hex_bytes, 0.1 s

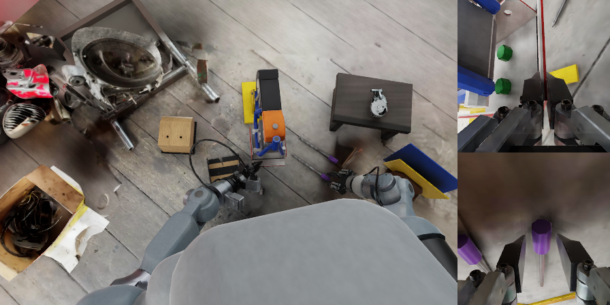R 369 1187 197, -39 87 29, -61 -1 -80, 30. L 113 1106 237, 64 54 55, 4 69 -72, 4. Camera 1203, 0 97 24, 100 0 0

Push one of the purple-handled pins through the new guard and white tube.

800800800800800800BC38047FC7F5800800800FFF
